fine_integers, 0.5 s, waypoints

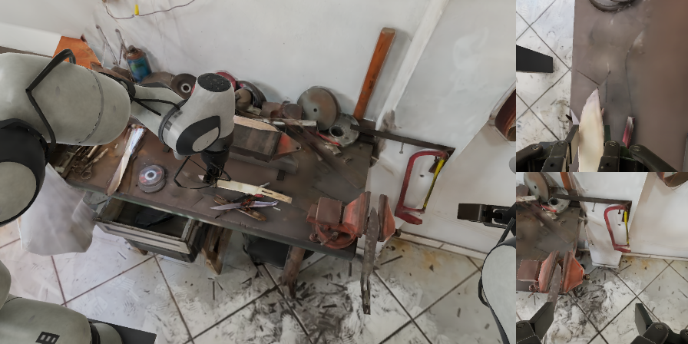R 345 -406 393, 47 0 -88, 1 -100 1, 88. L 480 168 118, -6 9 -99, 100 -1 -6, 30. Camera 0 -55 957, 53 11 -84, 20 -98 0
34484,-40636,39317,30430,224,7681,8768,48023,16816,11809,-21583,-21403,-288,2985

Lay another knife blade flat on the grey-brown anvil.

34483,-40636,39322,30430,223,7682,8773,50884,19283,24018,-22601,-21107,-333,1929
